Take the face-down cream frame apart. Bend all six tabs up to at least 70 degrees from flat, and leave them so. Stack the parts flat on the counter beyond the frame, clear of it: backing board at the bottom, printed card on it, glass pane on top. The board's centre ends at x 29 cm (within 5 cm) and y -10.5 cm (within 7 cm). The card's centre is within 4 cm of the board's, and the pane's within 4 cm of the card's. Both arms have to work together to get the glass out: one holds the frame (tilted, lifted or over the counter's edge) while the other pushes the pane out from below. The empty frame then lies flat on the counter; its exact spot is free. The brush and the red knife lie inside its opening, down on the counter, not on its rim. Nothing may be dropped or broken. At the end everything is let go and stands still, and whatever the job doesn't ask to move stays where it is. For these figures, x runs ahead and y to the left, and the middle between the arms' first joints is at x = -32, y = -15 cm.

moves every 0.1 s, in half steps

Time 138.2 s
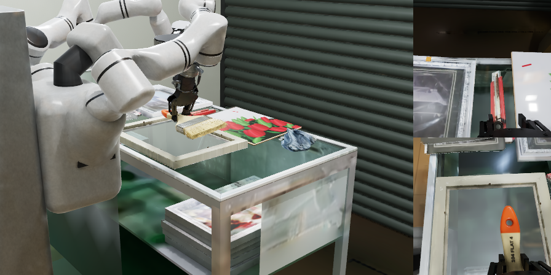C518 R479607608481595524578499562029e500542538 L486605666531591528566500425045e408538637

R486498507 L497500504500504500500
R491498504 L497502504
R495498503
R496498502
R496498502
R496498502
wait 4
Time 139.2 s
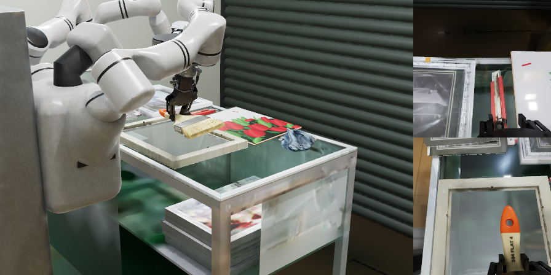C518 R478607609480595525578500563029e500542538 L486605667532591527565500424045e407538637

R498524501 L509526509
R496548502 L520554517
R501540497 L512546510
R501534497 L512542505500502500500
R501542502 L517546512
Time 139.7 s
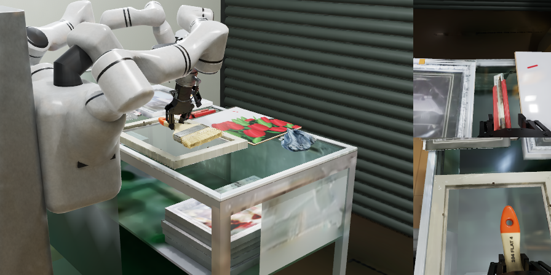C518 R477615610480595525578500563029e501547538 L489613670533590528565500424045e409543637

R501542497 L514554511
R501530497 L514546506
R502516499499500498514 L510528502499502503467
R504508498499500498510 L504514498499502503467
R504504498499500498507 L503502496500500500478
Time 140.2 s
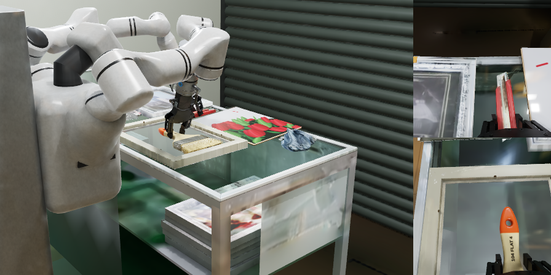C518 R477620610480595525578500563038e501550538 L491620672532591528564500424034e412547636

L502502495500500500479
L502502495500502500479
hold
R502500499500500500509
R500498500500500500509
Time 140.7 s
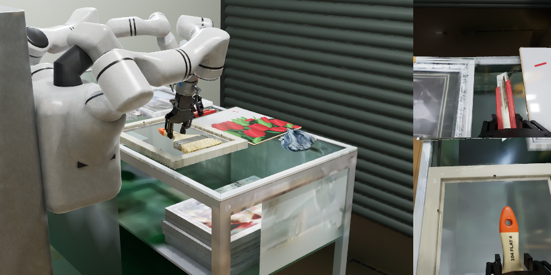C518 R477620610481595524578500563043e501550538 L491620672533590528564500423034e412547636

R507470492500500500506
R513442482
R513442485
R522454473
R531458460
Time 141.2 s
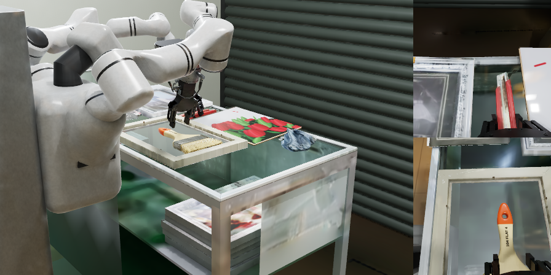C518 R480610606481595524577500563046e504545535 L491620672533590528564500423034e412547636

R535460458
R538466454
R541470448
R546472444
R529482463
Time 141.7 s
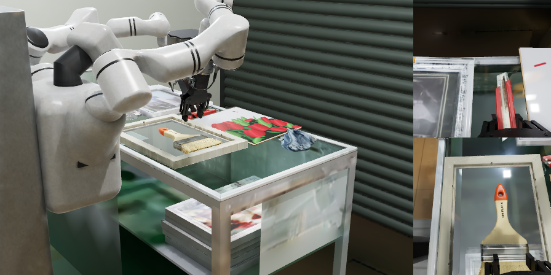C518 R490601593481595524578499563046e512542524 L491620672533590528564500423034e412547636

R529482463e518504473
R535478454e521502465
R545478446
R529484463
R522484471
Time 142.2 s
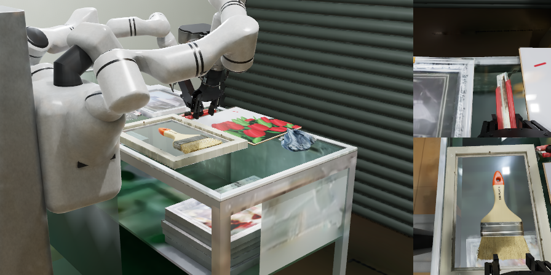C518 R497597584481595525578499563046e516541516 L491620672533590528564500423034e412547636

R520486472
R522486471
R517490476
R513490480
R508492485
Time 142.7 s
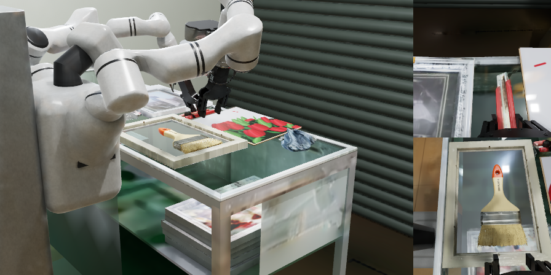C518 R502594578481595525578499563046e518540511 L491620672533590528564500423034e412547636

R507494487
R508494489
R507494487
R507494487
R506496490
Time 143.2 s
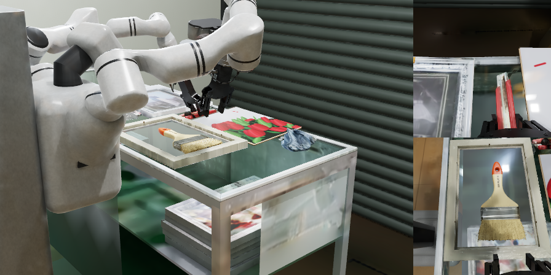C518 R504593575481595525578499563046e518540509 L491620672533590528564500423034e412547636

R502498495
R499498498
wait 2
L499466498
L499432498
L496422493502508499490
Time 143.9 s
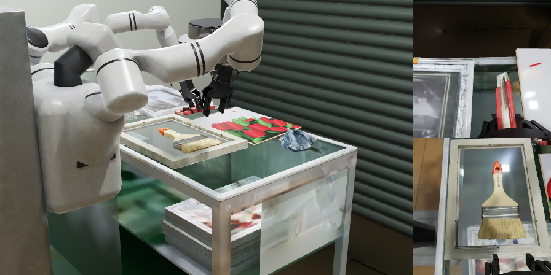C518 R504593575481595524578500563046e519539509 L490616671531591526564500423034e413544636

L492436484503516496490
L479466466502526499490
L471482461502534499490
L466492454502538499490
L466494454502536499490
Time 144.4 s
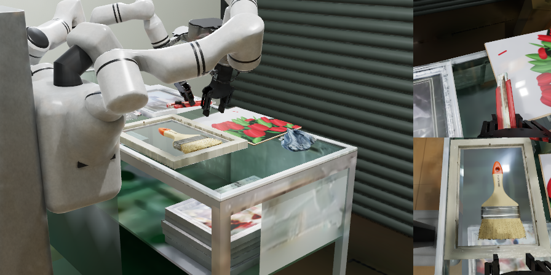C518 R504593575481595524578500563046e519539509 L486608660538591517542500409034e402541639

L468494453502536499490
L468494453502536499490
L468494453502536499490
L467496452502538499490
L469496451500538500490e466514504
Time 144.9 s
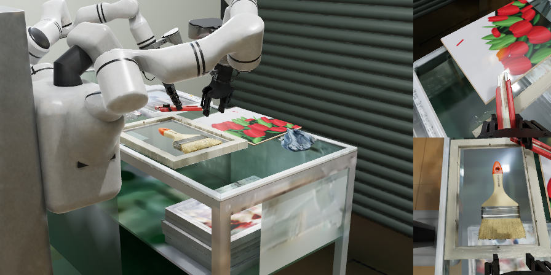C518 R504593575481595524578500563046e519539509 L477608645542591502504500400034e390542641

L467496452500536500490e472516503
L468500449500536500490
L467502447500536500490
L469498451500536500490
L468496449500538500490
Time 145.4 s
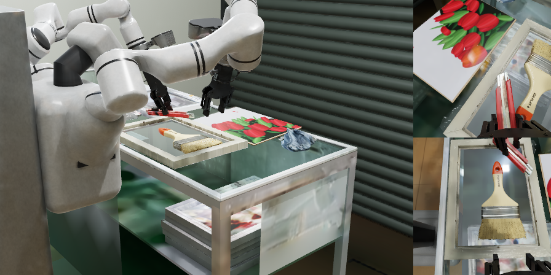C518 R504593575481595524578500563046e519539509 L469608631540591487470500405034e384544641

L468496449502538499490
L470498448502536499490
L468498449500536500490
L470496448500538500490
L470498448500538500490e505520502
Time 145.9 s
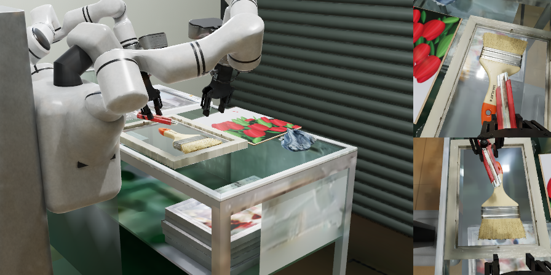C518 R504593575481595524578500563046e519539509 L461608617533591475439500421034e382546641

L471500447500538500490e510522502
L474512453500534500490
L480518459499530498490
L490542476499516498490
L496562488
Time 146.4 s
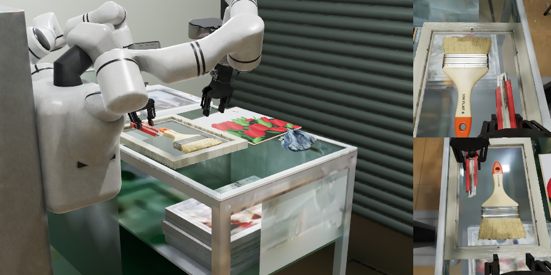C518 R504593575481595524578500563046e519539509 L456614608527591467422500437034e383552641

L501554497
L504536498
L504516500501500497514
L504504500
Le506508499
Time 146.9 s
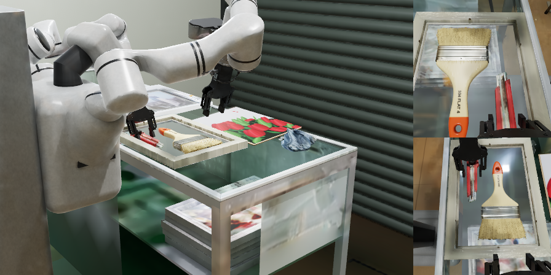C518 R504593575481595524578500563046e519539509 L456621607527591467422500437045e382556641

L504498503500500500493
L503500501500500500491
L504500503500500500494
L504498503
hold
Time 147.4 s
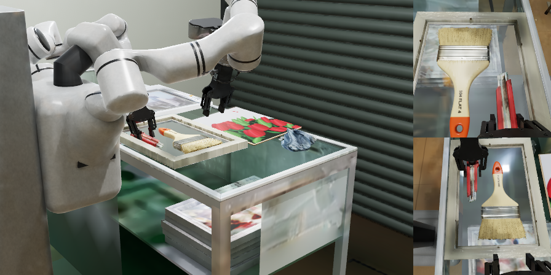C518 R504593575481595524578500563046e519539509 L456621607527590467422500437038e382557641

hold
L500498500500500500509
L500498500502500499509
L489466514500500500506
L479436526
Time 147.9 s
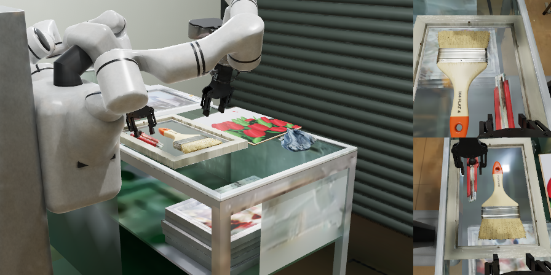C518 R504593575481595524578500563046e519539509 L455618607527590466422500438046e382556641

L470422544
L461422551
L454424561
L450426565e478464495
L448426566e481464494
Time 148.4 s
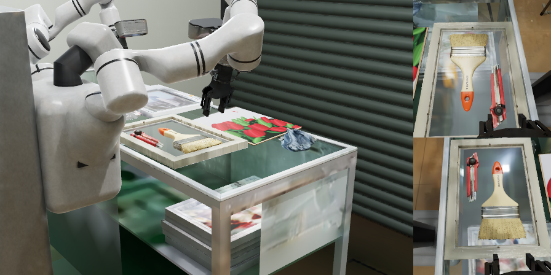C518 R504593575481595524578500563046e519539509 L446598620527590467421501438046e377545641

L446428562
L468454538
L491482513
hold
hold
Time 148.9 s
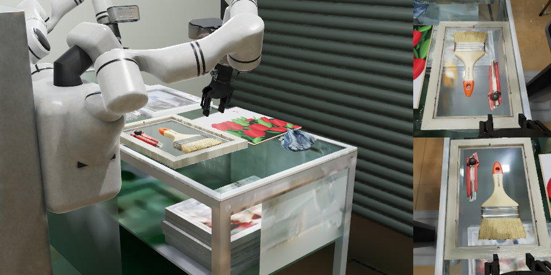C518 R504593575481595524578500563046e519539509 L440589627527590467422500437046e375540640

hold
hold
hold
hold
hold
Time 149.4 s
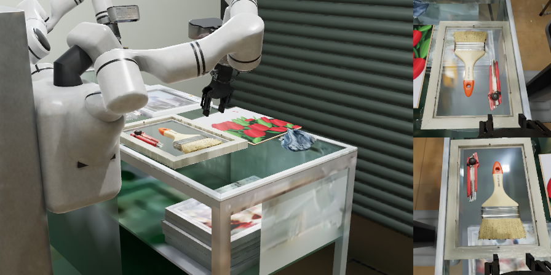C518 R504593575481595524578500563046e519539509 L439589628527590467422500437046e375540640

hold
hold
hold
hold
hold
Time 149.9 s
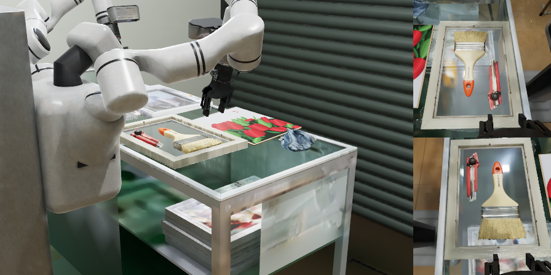C518 R504593575481595525578500563046e519539509 L439589628527590467422500437046e375540640

done
